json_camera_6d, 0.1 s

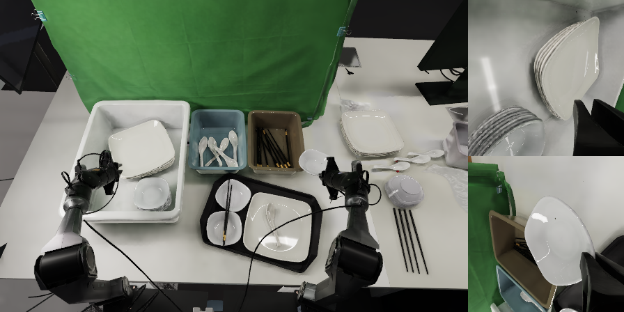R 321 70 1030, -12 -6 99, 10 99 7, 4. L -411 43 1007, 3 -18 98, 1 -98 -18, 15. Camera 1039, 3 -55 -84
{"right": {"position": [0.321, 0.070, 1.030], "rotation": [0.989, -0.103, 0.110, 0.095, 0.993, 0.073], "gripper": 0.004}, "left": {"position": [-0.411, 0.043, 1.007], "rotation": [-0.999, -0.017, 0.027, 0.012, -0.984, -0.178], "gripper": 0.015}}

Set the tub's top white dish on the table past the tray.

{"right": {"position": [0.372, 0.093, 1.032], "rotation": [0.999, 0.024, 0.045, -0.027, 0.997, 0.066], "gripper": 0.000}, "left": {"position": [-0.411, 0.060, 1.039], "rotation": [-0.999, -0.018, 0.032, 0.012, -0.986, -0.164], "gripper": 0.014}}
